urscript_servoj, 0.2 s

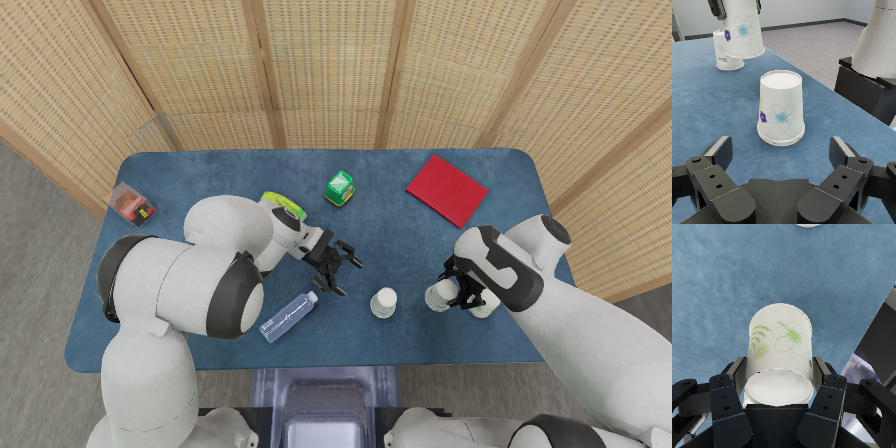R joints 3 -15 -25 -155 14 129 1, 340 -322 154, -8 34 -94, -97 -24 0, 56. L joints -17 31 0 -123 -68 107 108, 390 -80 81, -45 -79 -42, -87 49 1, 85. Camera 78 -19 1041, 45 -1 -89, 0 -100 2
servoj([0.0577, -0.2550, -0.4357, -2.7085, 0.2445, 2.2589, 0.0116]) # right
rq_move(87) # right
servoj([-0.3051, 0.5337, 0.0055, -2.1511, -1.1815, 1.8634, 1.8827]) # left
rq_move(0) # left

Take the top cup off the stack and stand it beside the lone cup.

servoj([0.0570, -0.1827, -0.4733, -2.6860, 0.2609, 2.2868, -0.0589]) # right
rq_move(88) # right
